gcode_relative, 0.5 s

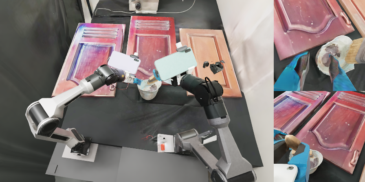R 270 -137 291, 74 34 -59, 42 -91 0, 25. L 324 -43 146, 46 -44 -77, -48 -85 20, 33. Camera -160 -35 883, 48 0 -88, -1 -100 -1

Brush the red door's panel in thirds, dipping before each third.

T1 G91 G1 X-0.1 Y0.1 Z-0.6 A0.0 B0.2 C-0.1 S0.0
T2 G91 G1 X0.0 Y-0.4 Z-6.6 A0.2 B0.0 C-0.6 S32.5
